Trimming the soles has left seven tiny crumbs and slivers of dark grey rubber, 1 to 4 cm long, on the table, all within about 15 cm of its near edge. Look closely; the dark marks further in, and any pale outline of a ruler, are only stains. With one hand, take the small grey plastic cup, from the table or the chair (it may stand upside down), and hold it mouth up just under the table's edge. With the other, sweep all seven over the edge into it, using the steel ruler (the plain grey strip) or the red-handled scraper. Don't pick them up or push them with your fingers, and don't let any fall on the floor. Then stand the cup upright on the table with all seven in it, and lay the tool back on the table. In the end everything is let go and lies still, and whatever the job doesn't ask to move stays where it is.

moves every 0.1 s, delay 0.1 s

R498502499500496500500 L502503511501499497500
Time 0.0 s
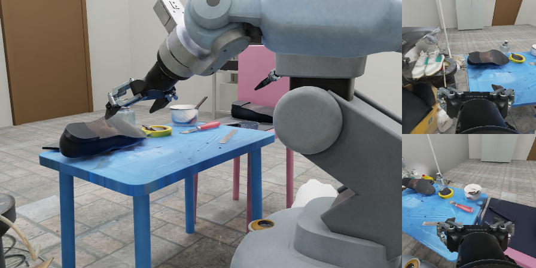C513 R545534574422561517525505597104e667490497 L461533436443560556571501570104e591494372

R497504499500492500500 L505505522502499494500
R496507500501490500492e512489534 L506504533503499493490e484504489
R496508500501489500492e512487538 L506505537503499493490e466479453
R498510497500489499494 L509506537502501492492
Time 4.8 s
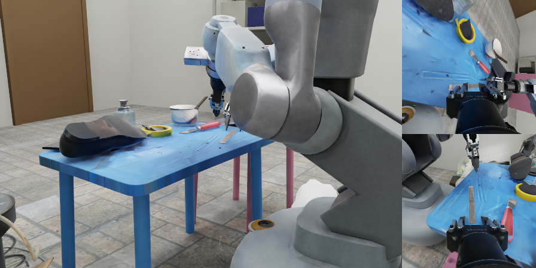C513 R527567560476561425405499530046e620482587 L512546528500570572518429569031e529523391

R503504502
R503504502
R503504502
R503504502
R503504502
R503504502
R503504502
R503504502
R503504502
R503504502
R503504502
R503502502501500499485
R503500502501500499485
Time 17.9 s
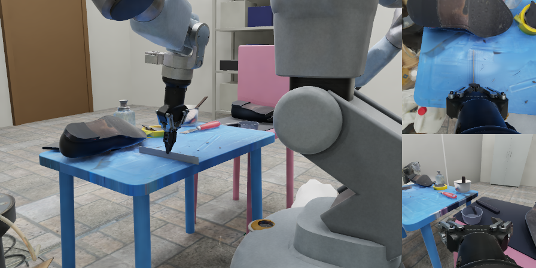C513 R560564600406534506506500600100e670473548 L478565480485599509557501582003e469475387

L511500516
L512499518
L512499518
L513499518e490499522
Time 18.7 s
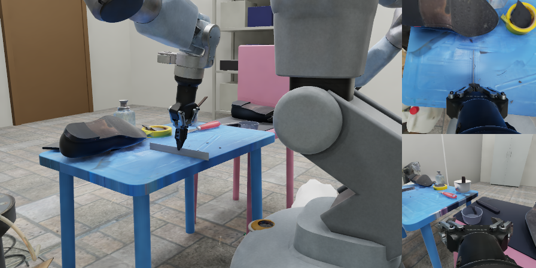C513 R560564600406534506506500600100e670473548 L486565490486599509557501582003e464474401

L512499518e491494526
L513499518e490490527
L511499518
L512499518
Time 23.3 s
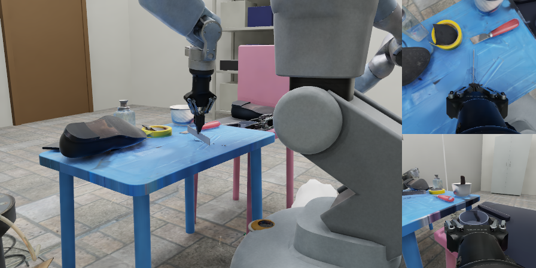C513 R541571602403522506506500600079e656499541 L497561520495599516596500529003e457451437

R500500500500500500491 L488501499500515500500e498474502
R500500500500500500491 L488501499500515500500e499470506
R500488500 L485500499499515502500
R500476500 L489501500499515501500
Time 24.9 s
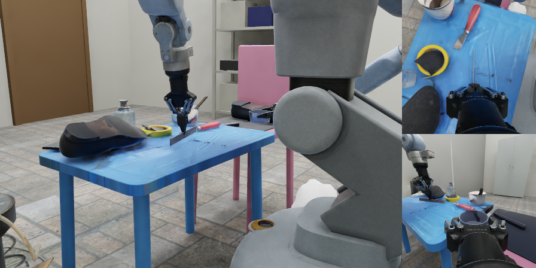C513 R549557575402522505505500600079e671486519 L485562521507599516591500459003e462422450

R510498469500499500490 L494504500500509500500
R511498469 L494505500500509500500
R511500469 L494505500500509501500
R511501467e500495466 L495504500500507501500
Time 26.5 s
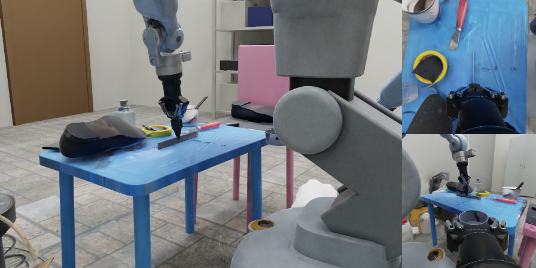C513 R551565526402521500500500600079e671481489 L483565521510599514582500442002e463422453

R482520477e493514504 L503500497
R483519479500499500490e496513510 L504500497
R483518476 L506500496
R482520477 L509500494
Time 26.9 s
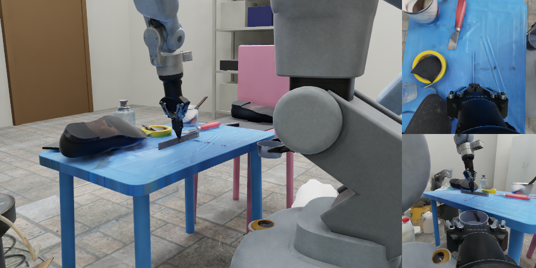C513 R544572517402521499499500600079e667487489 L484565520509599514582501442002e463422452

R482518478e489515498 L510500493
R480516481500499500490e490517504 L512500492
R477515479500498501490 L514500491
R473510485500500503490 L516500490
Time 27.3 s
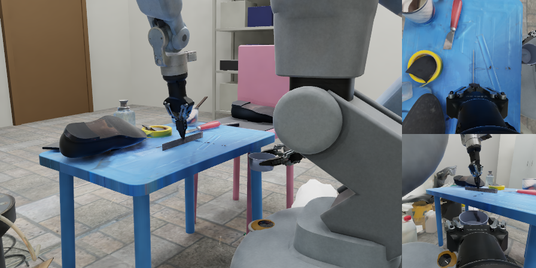C513 R536579508402520498497500600079e662494488 L488565517509599514582501442002e462421451

R472505488500500505490 L516500490
R474502493500500505490e485519505 L516500490
R476502494500500504490e487516506 L516500490
R487502496 L515500490
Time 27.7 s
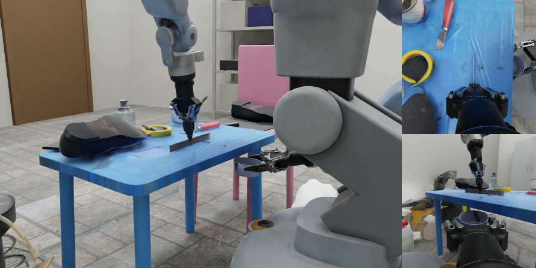C513 R525579504401513497497500600079e656500487 L493565514509599514582501442002e462421450

R495502499 L515500490
R500502500 L515500490
L516500490e502496503
L516500490e503495505
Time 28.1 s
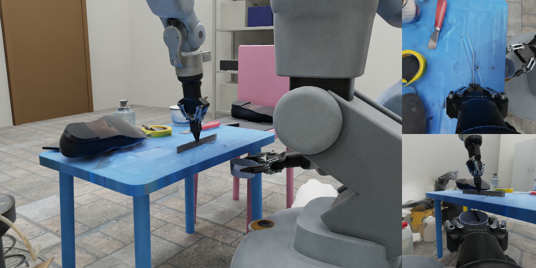C513 R524580504401512497497500600079e655502488 L498565510510598514582500443002e462421449

L515500490
L516500491
Re501500504 L516501491
Re502500505 L516501490
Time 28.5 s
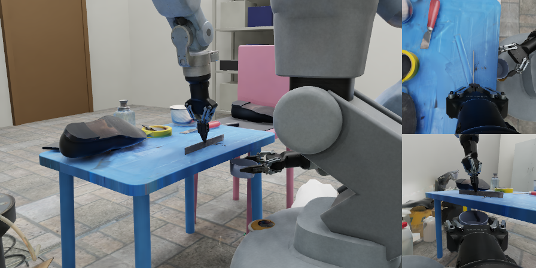C513 R524580504401513498498500600079e655502488 L503565506509599514582501443002e462420449

L515500491
L512500493e502497505
L508500495e503496505
L506500496
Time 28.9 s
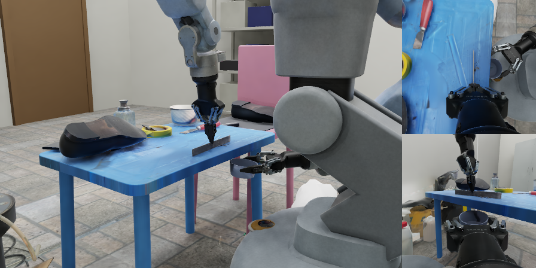C513 R524580504401513497497500600079e655502489 L507565503510599514582500443002e462420449

L507500496
L508501496
L507501496
L504501499
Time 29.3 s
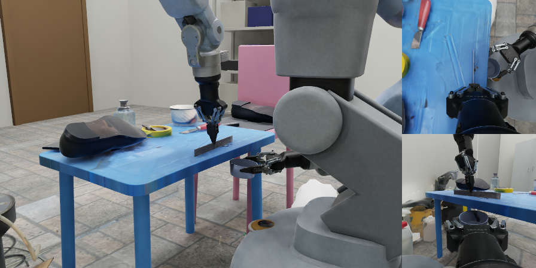C513 R524580504401513497497500600079e655502489 L509565502509599514582501443002e462420450

L500501501
hold
hold
hold
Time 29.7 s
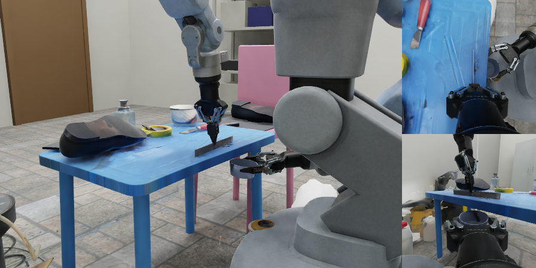C513 R524580504401513497497500600079e655502489 L509565502510599514582500443002e462420450

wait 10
L502500499
L503500498
L507500496
L510500494
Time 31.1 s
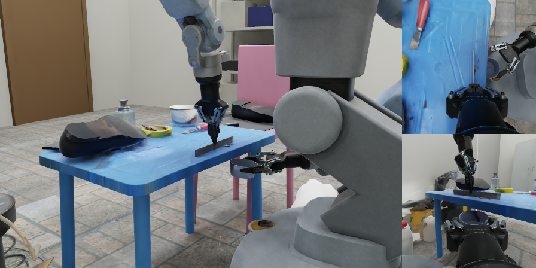C513 R524580504401513497497500600079e655502489 L509565502509599514582501442002e462420450

L512500492
L512500491
L512500491
L512500491
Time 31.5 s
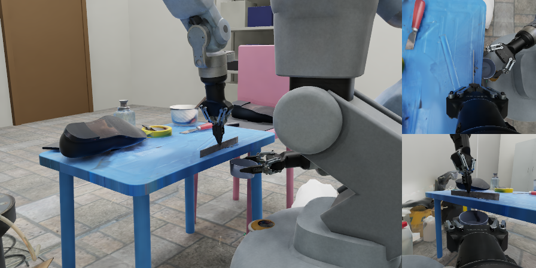C513 R524580504401513497497500600079e655502489 L513565500509598515582501442002e462421450

L512500491
L512500491
L512500491
L512500491
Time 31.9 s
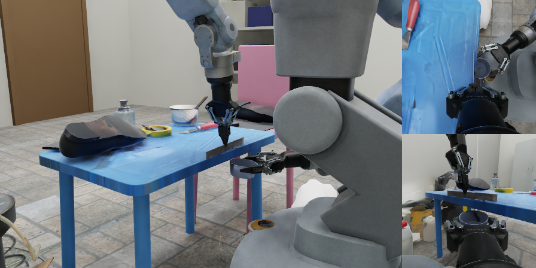C513 R524580504401513497497500600079e655502489 L517565497509598515582501442002e462422451

L506492495
L501484499
L490475508
L483471511e508466490
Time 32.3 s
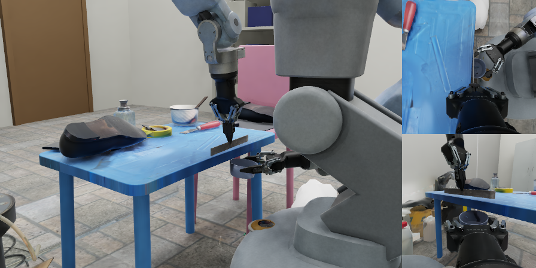C513 R524580504401513497497500600079e655502489 L518560496510599513581499441002e463418450

L482474512e510468492
L484480510
L492489505
L495495503
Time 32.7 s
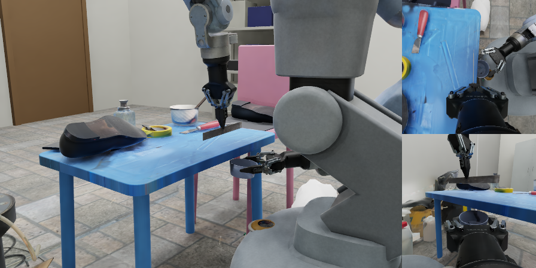C513 R524580504401513497497500600079e655502489 L514552499510599514581500441002e465409447

L498498501
L498498501
L498498501
L498499501
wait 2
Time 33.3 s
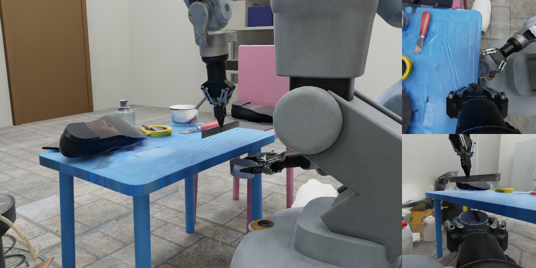C513 R524580504401513497497500600079e656501490 L513552500510599514582500442002e465409446

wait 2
R506500496500497498490 L495501502498500498500
R512499492500494496490 L491503503497500495500
R516492490500491495490 L484505507496499493500
R517486489501489495490 L482507508494499491500e501502507
R511474493501490497490 L480508510493500491500e501505512
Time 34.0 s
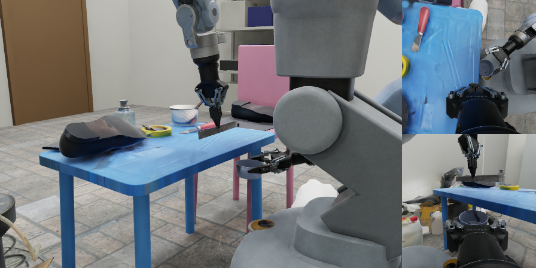C513 R530578500403520486485500599079e661497493 L510553501521597507581486443002e465410447

R506464498500492499490e516479503 L479509509493500491500
R501470501501495500490e509486495 L485507507496500494500
R499471504501497501490 L485508507496500495500
R499466503500495501490 L488507506494501492500
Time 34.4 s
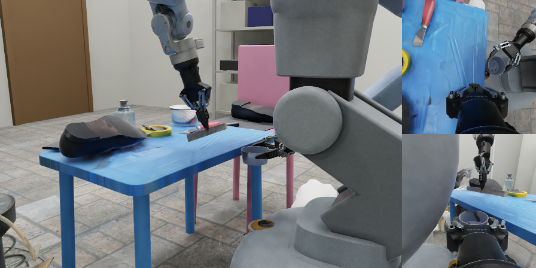C513 R532567499405522477477501597079e667491496 L504555504532595499579473444002e465413450

R499471504500495501490 L486507506495500494500
R492476509e502496500 L483508508495500493500e496523509
R487479514e499502498 L483509508493501490500e495532512
R478485524501502501490 L482510510493499490500
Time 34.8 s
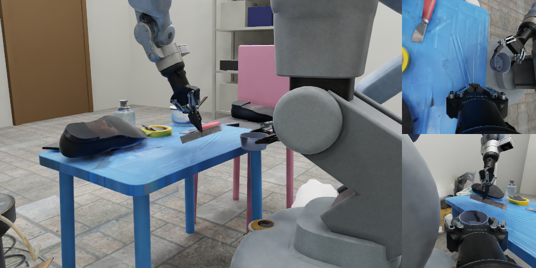C513 R530558503406522473473501596079e668489499 L498557506544589490574458447002e464420455

R474494526501503501490 L483509511494500492500
R479498521 L487508507496501495500
R482500519501502500490 L491508505497500497500e498523503
R482501519501503500490 L494507502497500497500e497522499
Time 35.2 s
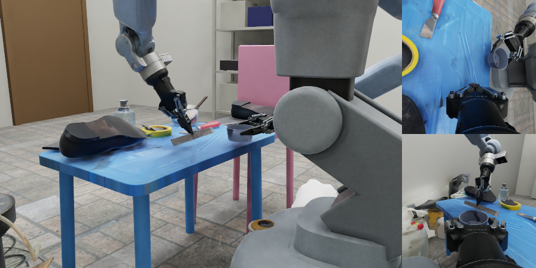C513 R521556511405522476476500597079e665495501 L493560508551584484570448451002e464430460

R483500519500503500490 L497505504499500496500
R487501514 L496504503499500497500
R490503511500502500490 L498506502
R492504509 L500508501
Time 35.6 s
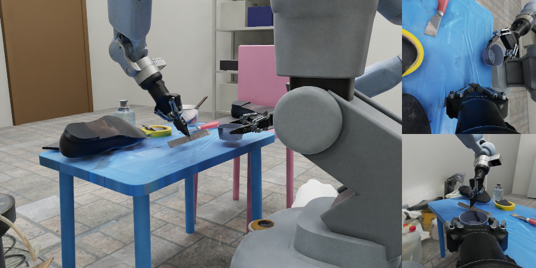C513 R515557517405521479479500598079e662499502 L491562510555582483568444453002e463436460

R493505507 L501507500499501499500e499514499
R495503505 L501504500e498514498
R498504502 L502503501
R500505500 L500503500
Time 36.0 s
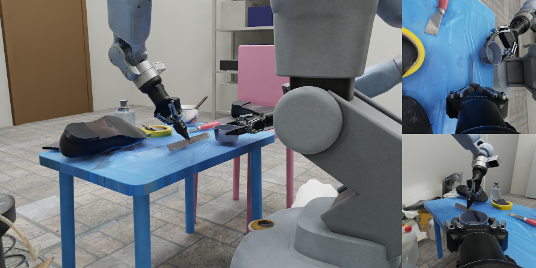C513 R514558520404522480480500598079e660501503 L491563510556581482567443452002e463440460

R500506500 L501503499
R500506499 L501503499
R499506499 L501503499
R499504499 L501503499e499508497
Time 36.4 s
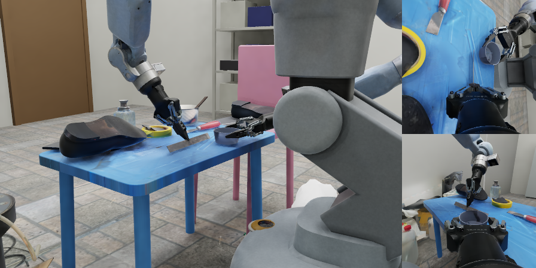C513 R514561520404522480480501598079e659502503 L491564510556581483568443453002e463441459

L501502499e499507497
L503500500
hold
hold
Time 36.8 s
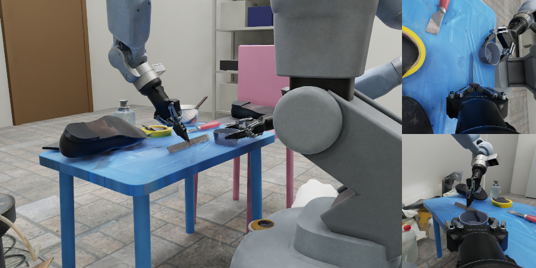C513 R513561520404521480480500598079e659502503 L491565510556581482567443452002e462442459

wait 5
R501501499500501500525 L500501500499500500509
R501501499500501500525 L500501500499500500509
R500499500500500500520 L499501501500501500507
R499497502501500501506 L500500500
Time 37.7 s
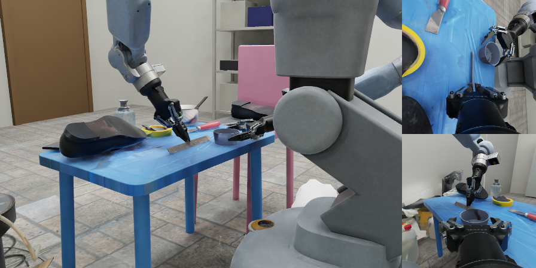C513 R514562519404522480480501598102e659502503 L491565510556581482567443453010e463442459

R499497502
R499498501
hold
R509496502 L496493502
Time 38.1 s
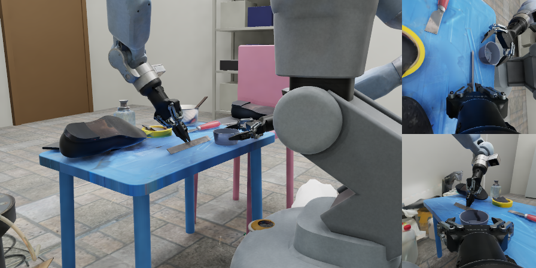C513 R513561519404521481480500598103e660501503 L491565510556581482567443452010e463441459

R518494504 L491486503
R527491506500500498500 L490484504503500504508
R531486507 L494486502505499507508
R520489504501500498500 L500489499503499504506
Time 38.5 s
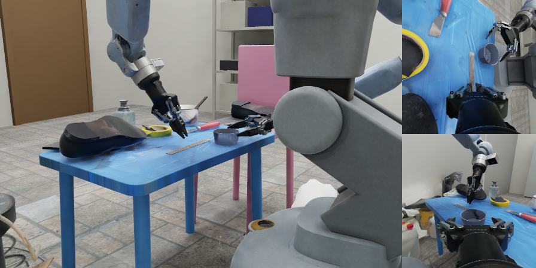C513 R523557522404522481481500598103e665495503 L488560511552584484570448451016e462437457

R515487502501500495500 L503490498504500505508
R515481503501500494500 L503490499505500507507
R515480504502500495500 L504488498505500506505
R512483502502500495500 L505487498506500508508
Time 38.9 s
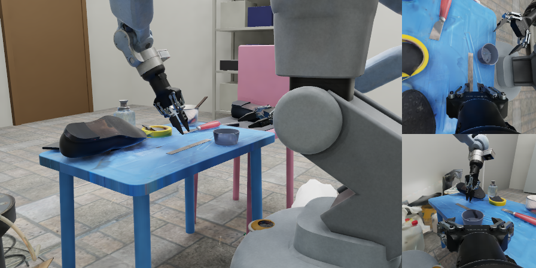C513 R529552523406530482481500598103e671486503 L489557511544589489574457447024e460430450

R511483502501499495500 L506486497507499510507
R506488501501499497500 L507485497507500508511
R501495500 L507488497505500506508e504476491
L504491498504500505505e506475499
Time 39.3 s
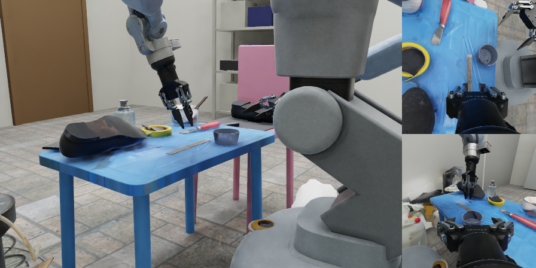C513 R532548523408535481480500598103e674480504 L491553510533594498579471445036e460423444

L501493497503501505500
L502496498502500503500
L502495498502500503500e506484502
L500494499503500504500e507480503
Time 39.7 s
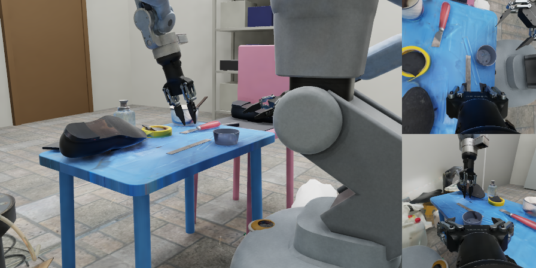C513 R532548523408535481480500598103e674480504 L492551510528596502580478444037e462416443

L500494498502500504500
L502497498
L501498499
Le502496501
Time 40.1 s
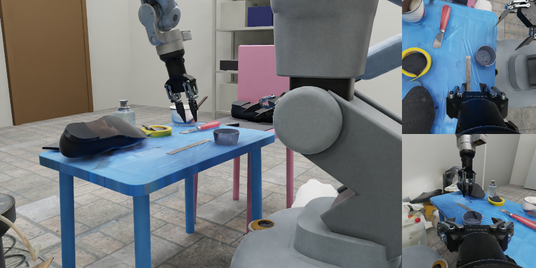C513 R532548523408535481480500598103e674480504 L492550509525597503580482443037e463412444

L498499501
hold
hold
hold
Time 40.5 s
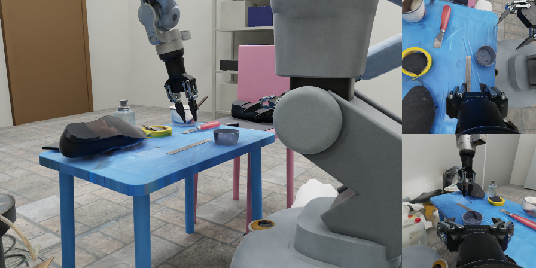C513 R532548523408535481480500598103e674480504 L492550509525597503580482443037e463412444

hold
hold
hold
hold
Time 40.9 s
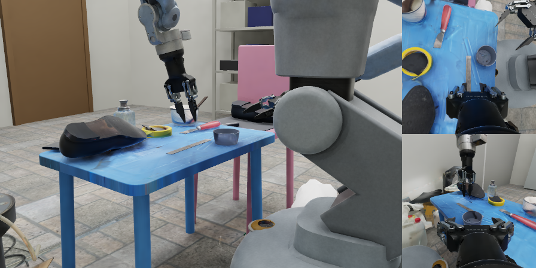C513 R532548523408535481480500598103e674480504 L492550509524597504581482444037e463412444

hold
hold
hold
hold
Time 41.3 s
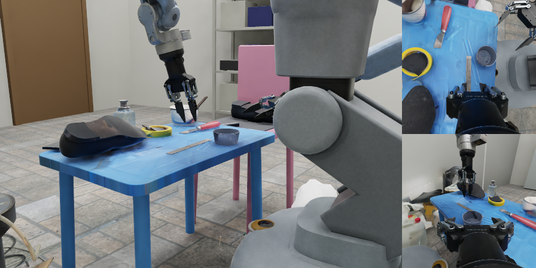C513 R532548523408535481480500598103e674480504 L492550509525597504581482444037e463411444

hold
hold
hold
hold
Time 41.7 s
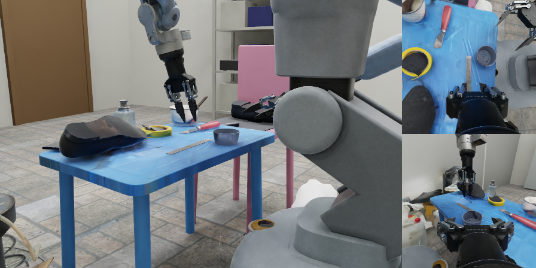C513 R532548523408535481480500598103e674480504 L492550509524597504581482444037e463411444

done
